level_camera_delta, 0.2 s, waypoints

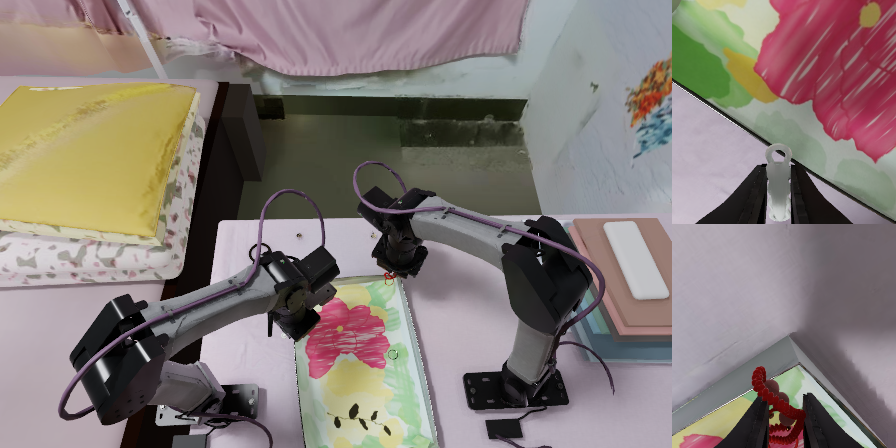R 120 838 365, 2 100 -2, 87 -2 -50, 17. L -100 828 242, -2 100 0, 70 1 -71, 12. Camera 912, -1 86 50, 100 2 0

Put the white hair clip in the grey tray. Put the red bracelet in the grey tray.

R464510457501507501495 L554510445500455501496
